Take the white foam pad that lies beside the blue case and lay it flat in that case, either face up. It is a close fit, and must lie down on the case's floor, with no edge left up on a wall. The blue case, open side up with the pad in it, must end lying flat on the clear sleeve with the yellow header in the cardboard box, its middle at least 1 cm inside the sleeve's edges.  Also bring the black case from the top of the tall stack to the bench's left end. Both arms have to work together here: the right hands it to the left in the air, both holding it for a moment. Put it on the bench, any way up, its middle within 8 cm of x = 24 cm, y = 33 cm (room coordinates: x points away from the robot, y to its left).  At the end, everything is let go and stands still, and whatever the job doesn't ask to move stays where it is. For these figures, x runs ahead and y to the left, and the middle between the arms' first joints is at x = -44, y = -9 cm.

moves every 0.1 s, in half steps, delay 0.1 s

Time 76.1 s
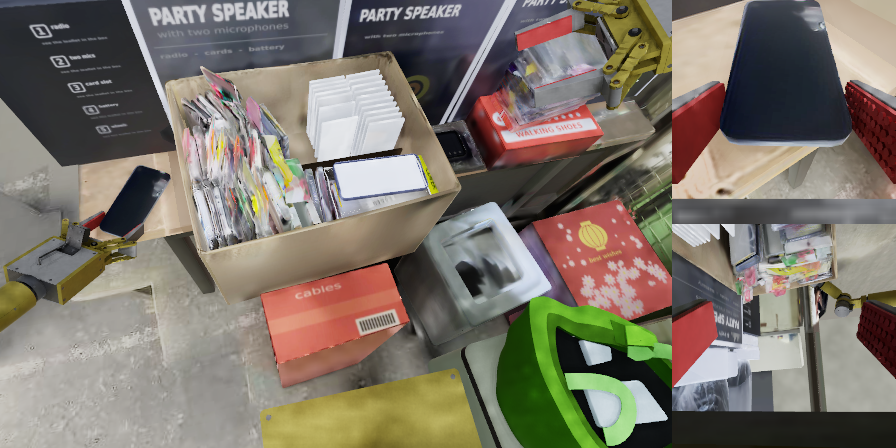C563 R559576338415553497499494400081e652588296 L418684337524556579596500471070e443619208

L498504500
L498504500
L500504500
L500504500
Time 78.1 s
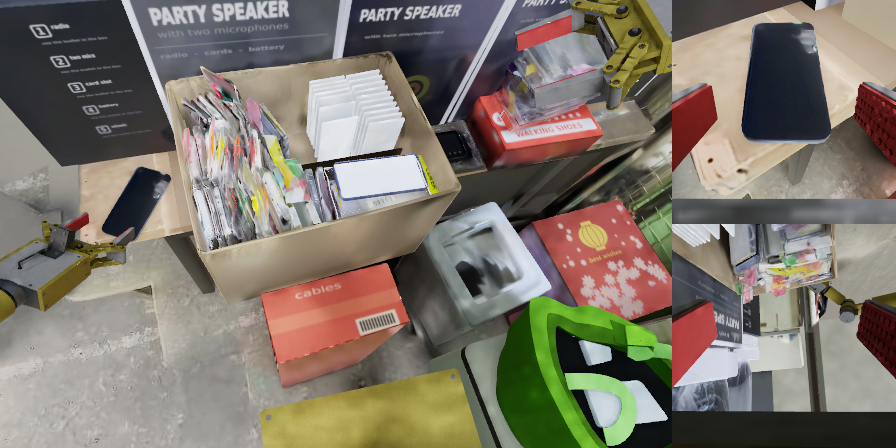C563 R559576338415553497499494400081e652588296 L416672330525556579596499471081e444621203

L485432462
L488448469
L495474483
L496492497
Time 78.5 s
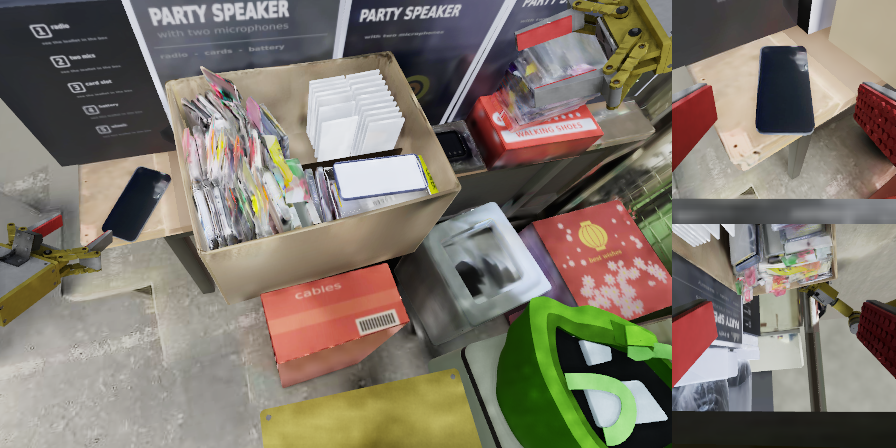C563 R559576338415553497499494400081e652588296 L414662324524556579596500471081e444621199

hold
hold
hold
hold
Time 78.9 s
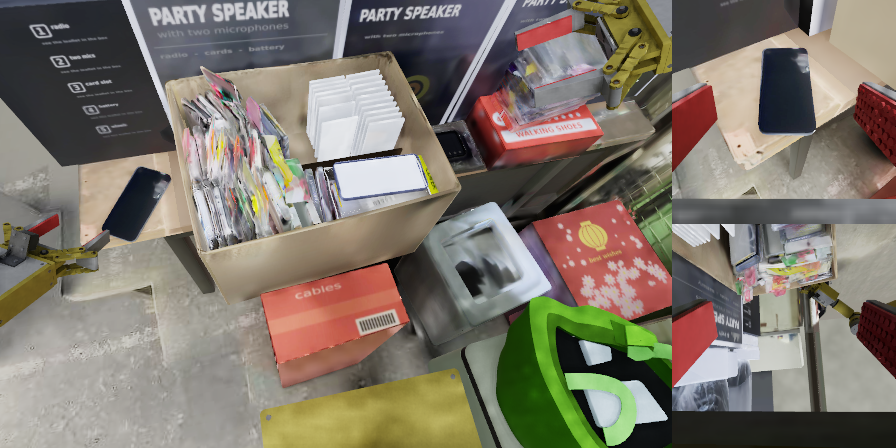C563 R559576338415553497499494400081e652588296 L414661324524556580596500471081e444622198

hold
hold
hold
hold
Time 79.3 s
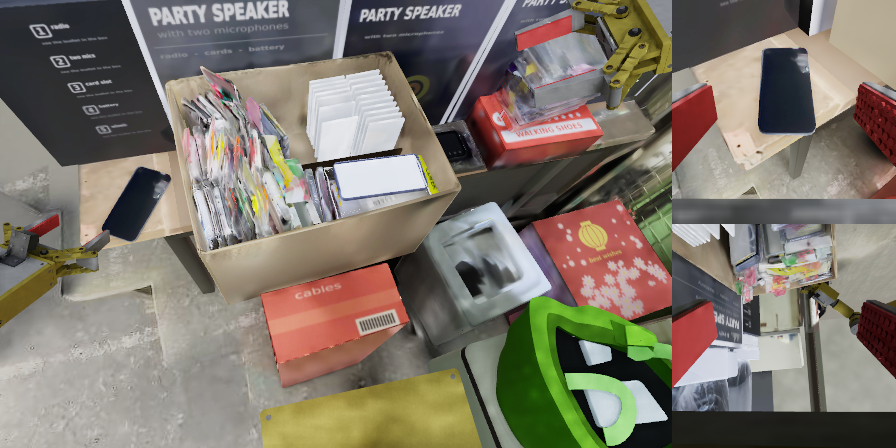C563 R559576338415553497499494400081e652588296 L414661324524556579596500471081e444622198

hold
hold
hold
hold
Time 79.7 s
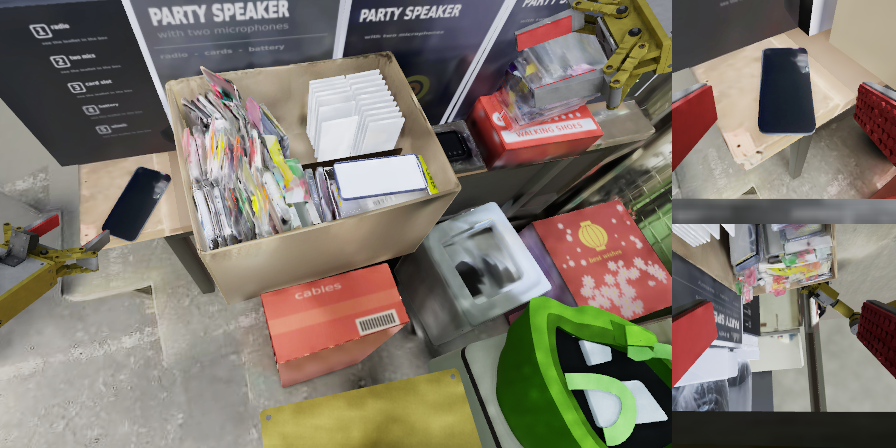C563 R559576338415553497499494400081e652588296 L414661324524556579596500471081e444622198

done
